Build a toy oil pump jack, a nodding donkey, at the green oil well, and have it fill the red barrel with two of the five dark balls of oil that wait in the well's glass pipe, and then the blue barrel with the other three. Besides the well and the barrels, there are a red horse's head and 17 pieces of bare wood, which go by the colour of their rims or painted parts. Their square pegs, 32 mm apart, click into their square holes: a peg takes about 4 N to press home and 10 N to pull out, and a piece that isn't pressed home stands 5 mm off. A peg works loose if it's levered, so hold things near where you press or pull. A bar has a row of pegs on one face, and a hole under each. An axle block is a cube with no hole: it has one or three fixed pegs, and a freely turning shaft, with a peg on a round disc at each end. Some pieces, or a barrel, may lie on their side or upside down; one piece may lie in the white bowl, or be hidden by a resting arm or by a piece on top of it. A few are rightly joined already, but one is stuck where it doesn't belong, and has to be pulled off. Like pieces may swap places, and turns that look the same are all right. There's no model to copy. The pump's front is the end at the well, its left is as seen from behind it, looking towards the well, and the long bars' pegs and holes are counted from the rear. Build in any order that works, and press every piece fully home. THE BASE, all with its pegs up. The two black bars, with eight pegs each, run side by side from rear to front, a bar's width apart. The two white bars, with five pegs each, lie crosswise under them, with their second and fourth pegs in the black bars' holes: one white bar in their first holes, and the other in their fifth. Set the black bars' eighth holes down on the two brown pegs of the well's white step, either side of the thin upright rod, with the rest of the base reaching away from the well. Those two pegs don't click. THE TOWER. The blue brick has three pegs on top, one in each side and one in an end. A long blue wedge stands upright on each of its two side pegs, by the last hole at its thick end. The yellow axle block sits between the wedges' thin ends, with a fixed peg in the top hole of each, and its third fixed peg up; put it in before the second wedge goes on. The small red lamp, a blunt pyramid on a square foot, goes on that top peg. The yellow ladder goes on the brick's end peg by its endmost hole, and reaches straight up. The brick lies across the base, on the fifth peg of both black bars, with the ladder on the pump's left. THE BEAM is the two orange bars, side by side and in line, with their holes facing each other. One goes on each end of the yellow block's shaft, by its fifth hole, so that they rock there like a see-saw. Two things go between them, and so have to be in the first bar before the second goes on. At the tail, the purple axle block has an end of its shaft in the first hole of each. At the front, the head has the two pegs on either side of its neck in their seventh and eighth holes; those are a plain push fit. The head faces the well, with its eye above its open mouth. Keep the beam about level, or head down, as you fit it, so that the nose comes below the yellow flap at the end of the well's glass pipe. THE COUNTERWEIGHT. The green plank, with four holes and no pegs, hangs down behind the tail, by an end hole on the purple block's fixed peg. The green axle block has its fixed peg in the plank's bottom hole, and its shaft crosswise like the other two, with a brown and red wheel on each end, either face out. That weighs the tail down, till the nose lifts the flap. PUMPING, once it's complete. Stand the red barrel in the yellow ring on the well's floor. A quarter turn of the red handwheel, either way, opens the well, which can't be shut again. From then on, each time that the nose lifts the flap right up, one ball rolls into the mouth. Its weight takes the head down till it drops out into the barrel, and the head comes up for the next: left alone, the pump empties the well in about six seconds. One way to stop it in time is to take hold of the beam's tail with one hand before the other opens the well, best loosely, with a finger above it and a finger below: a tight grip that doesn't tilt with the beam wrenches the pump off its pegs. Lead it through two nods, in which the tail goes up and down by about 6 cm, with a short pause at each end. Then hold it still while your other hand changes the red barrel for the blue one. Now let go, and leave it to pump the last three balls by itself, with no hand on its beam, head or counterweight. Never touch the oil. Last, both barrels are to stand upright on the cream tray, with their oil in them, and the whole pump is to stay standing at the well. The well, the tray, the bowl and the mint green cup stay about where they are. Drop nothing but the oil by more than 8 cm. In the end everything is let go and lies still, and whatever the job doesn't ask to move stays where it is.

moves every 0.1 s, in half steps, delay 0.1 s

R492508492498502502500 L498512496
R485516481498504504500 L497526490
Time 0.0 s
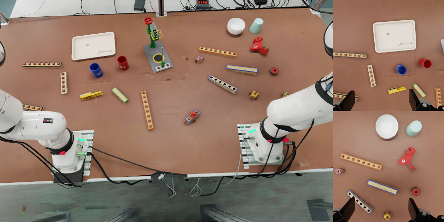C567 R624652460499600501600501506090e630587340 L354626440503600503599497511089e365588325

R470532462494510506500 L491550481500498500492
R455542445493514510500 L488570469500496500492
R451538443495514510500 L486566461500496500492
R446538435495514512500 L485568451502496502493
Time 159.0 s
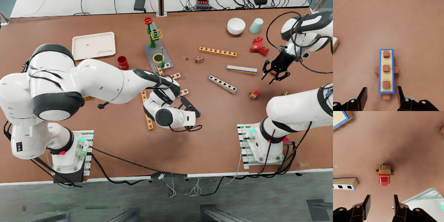C567 R636723389469588464576500435043e635585324 L527744341535588532566501425054e422608316

L522530503
L520524501500502494500
L518522501500500494500
L518524499
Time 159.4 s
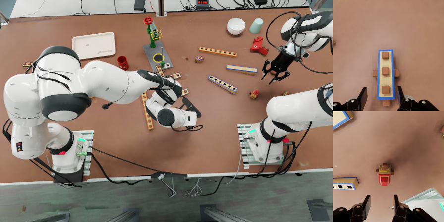C567 R636723389469588464576500435043e635585324 L529747342536588532565501424054e425610317

L516522497
L516520495
L514516495
L512514495
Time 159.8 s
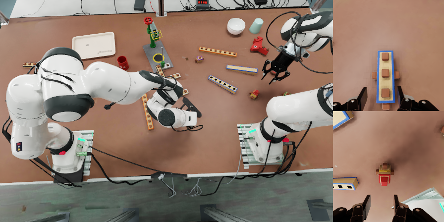C567 R636723389469588464576500435043e635585324 L529749343536587533565501424054e426612317

L510512495
L508510494
L508510492
L506510494
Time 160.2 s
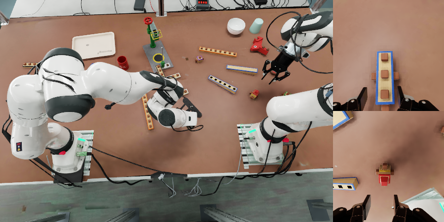C567 R636723389469588464576500435043e635585324 L530749343537587532565501424054e427612317

L506508496
L504504498
hold
hold
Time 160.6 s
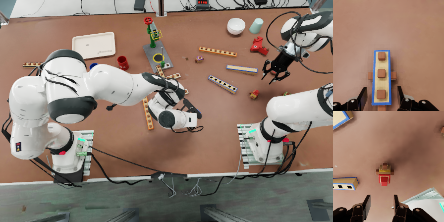C567 R636723389469588464576500435043e635585324 L531751342538587532565500424054e428614316

hold
hold
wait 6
L498498500500500500460
L498498500500500500460
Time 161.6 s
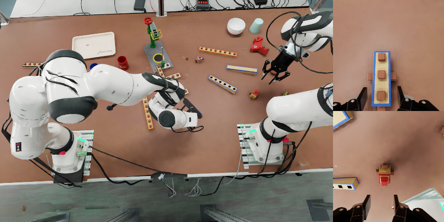C567 R636723389469588464576500435043e635585324 L531750342538587532565500424054e428614316

L498498500500500500460
L498498500500500500462
L498498500500500500468
L498498500500500500468
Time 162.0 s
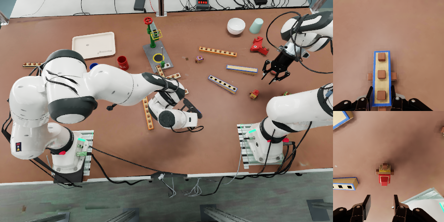C567 R636723389469588464576500435043e635585324 L531750342538587532565500424032e428614316

L498498500500500500468
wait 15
R488492501502498504500 L498492500
R478482503504494506500 L498484500
R452460505507486514508 L500464500
R429436508513480523508 L500448500
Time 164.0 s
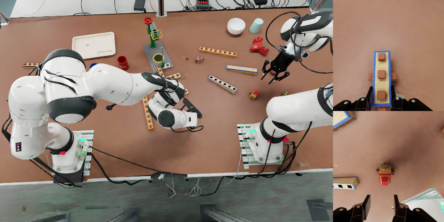C567 R635722389469588464577501436043e635585323 L531749342538587532565500424032e427613316

R405410510516474531516 L505428510500494496490
R393394512518470535509 L507416520500488496490
R387386513522470535515 L516406537499478490490
R385384513522468535508 L523404547495470486490
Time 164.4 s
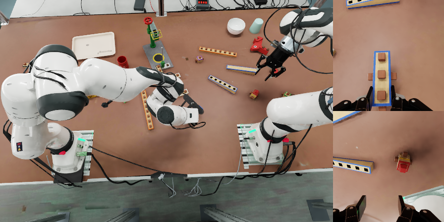C567 R622713390462586465583515446059e634585317 L533739344541585533568496426032e423608317

R385386513524468535508 L529404556493464480490
R385388511524468535500 L534406564491458475490
R387390511524468535500 L540406568492456471490
R387392511524468535500 L548404571490456471490
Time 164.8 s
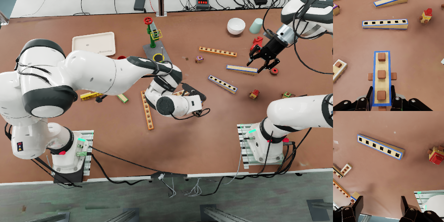C567 R605698392453582469586535462067e635586308 L537723353546580538577485438032e417604317

R389392512526468534500 L554404569490456469490
R389392512526470534500 L556404567490458467490
R387390511528470534500 L558404568488458467490
R387390511528470534500 L558404568488458467490
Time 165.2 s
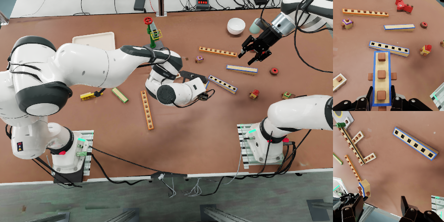C567 R589683394444578472583553480067e637587303 L543707364551574544584468457032e414601317

R395396510528472530500 L560404566488460465490
R401402510526474528500 L560404566488460465490
R425422508521480521500 L559412560488464467490
R446442505515484517500 L555422553488470471490
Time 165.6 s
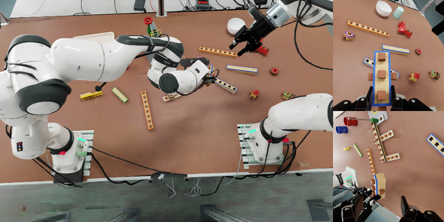C567 R574670396437573474576565499067e639588301 L549692374555567550583450475032e414601317

R464458504511490513500 L549436545489474475490
R476472503507492510500 L546450539489478479490
R484478501506496506500 L542462533491480481490
R488482501504496504500 L541472526493484486490
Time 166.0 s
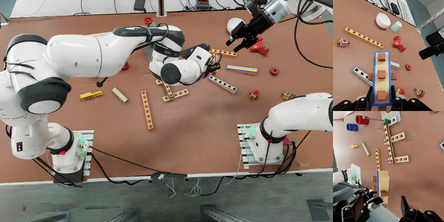C567 R569665397434571475572569505067e640588301 L554680381558561554577438488032e413601318

R488484501 L539480522493486488490
R488484501 L539488518495490490490
R490484501 L537494514496492494490
R492486502 L537498512496492494490
